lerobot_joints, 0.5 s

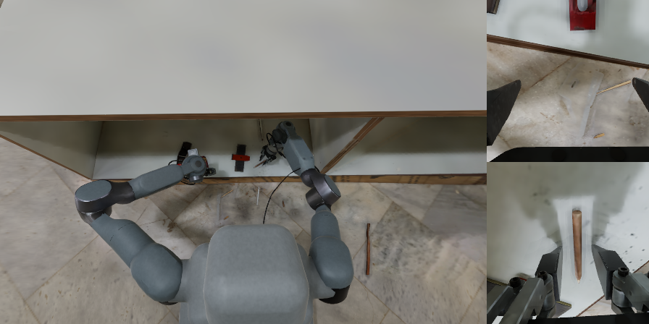R joints -14 77 -18 38 149 -19 78, 536 -111 119, -18 30 -94, -86 -51 0, 29. L joints -10 -40 75 -102 -142 14 -60, 436 209 209, 17 3 -98, 20 -98 0, 100. Camera 66 21 1428, 34 -2 -94, -3 -100 1
{"right_j1.pos": -13.8, "right_j2.pos": 77.0, "right_j3.pos": -18.1, "right_j4.pos": 37.7, "right_j5.pos": 149.2, "right_j6.pos": -19.1, "right_j7.pos": 78.0, "right_grip.pos": 29, "left_j1.pos": -9.6, "left_j2.pos": -39.7, "left_j3.pos": 75.2, "left_j4.pos": -101.9, "left_j5.pos": -142.4, "left_j6.pos": 13.6, "left_j7.pos": -60.3, "left_grip.pos": 99}

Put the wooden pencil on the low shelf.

{"right_j1.pos": -13.7, "right_j2.pos": 75.8, "right_j3.pos": -17.9, "right_j4.pos": 40.4, "right_j5.pos": 149.7, "right_j6.pos": -18.2, "right_j7.pos": 79.7, "right_grip.pos": 29, "left_j1.pos": -9.6, "left_j2.pos": -39.7, "left_j3.pos": 75.2, "left_j4.pos": -101.9, "left_j5.pos": -142.4, "left_j6.pos": 13.6, "left_j7.pos": -60.3, "left_grip.pos": 100}
